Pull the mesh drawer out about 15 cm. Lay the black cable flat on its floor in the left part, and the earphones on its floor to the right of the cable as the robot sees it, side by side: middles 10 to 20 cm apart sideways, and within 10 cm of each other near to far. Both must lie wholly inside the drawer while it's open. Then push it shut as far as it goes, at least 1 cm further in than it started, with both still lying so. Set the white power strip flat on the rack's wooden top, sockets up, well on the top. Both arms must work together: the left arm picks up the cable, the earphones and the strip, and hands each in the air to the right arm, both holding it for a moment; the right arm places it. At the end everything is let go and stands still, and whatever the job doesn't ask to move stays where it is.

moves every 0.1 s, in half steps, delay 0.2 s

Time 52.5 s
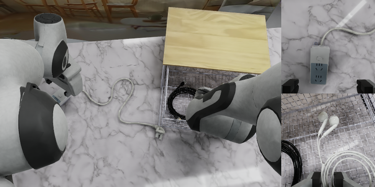C563 R571724351500597525594508468016e567584281 L429714364486596477580497441075e448592281

R503528510 L469518507504516502500
R503526510 L471518507504514504500
R503524510 L471516507504512504500
R503520510 L475512506504512504500
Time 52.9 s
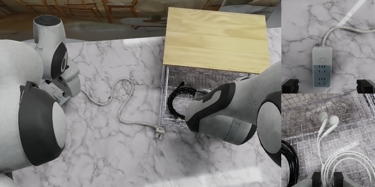C563 R571726351500597525594508468016e568585284 L427716365486596478578497437075e447593282

R501518508 L477510506504510504500
R501516508 L480508504504508504500
R501514508 L480508504504508504500
R503512508 L480508504504508504500
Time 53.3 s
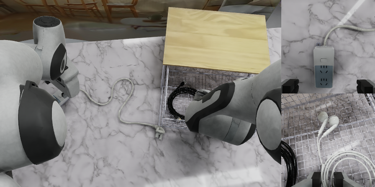C563 R571727351500597525594508468016e568586285 L426716365485597478577498436075e447594283

R503512508 L480508504504508504500
R503512506 L484508502502506502500
R502510504 L490506499
R500506504 L496502500
